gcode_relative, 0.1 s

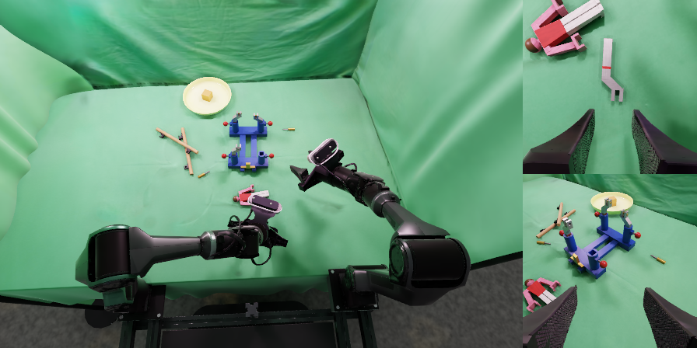R 322 -181 149, 65 56 -51, 65 -76 -1, 70. L 145 -50 59, 31 -11 -94, -36 -93 -1, 40. Camera -89 -36 883, 45 -2 -89, -3 -100 1

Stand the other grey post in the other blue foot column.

T1 G91 G1 X0.0 Y0.0 Z0.0 A0.0 B0.0 C0.0 S70.0
T2 G91 G1 X0.0 Y0.0 Z0.0 A0.0 B0.0 C0.0 S40.9
